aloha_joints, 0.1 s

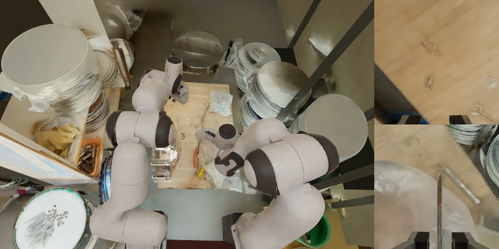R joints 29 13 -13 -156 -28 174 119, 386 -122 128, 13 -7 -99, -51 -86 -1, 19. L joints -7 45 -2 -88 7 124 69, 669 153 147, -13 9 -99, -61 -80 1, 23. Camera -13 57 1205, 44 0 -90, 2 -100 0
[-0.125, 0.785, -0.037, -1.534, 0.120, 2.168, 1.206, 0.30, 0.508, 0.230, -0.233, -2.721, -0.482, 3.041, 2.085, 0.24]

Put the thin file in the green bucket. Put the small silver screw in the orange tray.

[-0.130, 0.865, -0.036, -1.446, 0.134, 2.150, 1.222, 0.30, 0.601, 0.251, -0.330, -2.714, -0.571, 3.056, 2.167, 0.28]
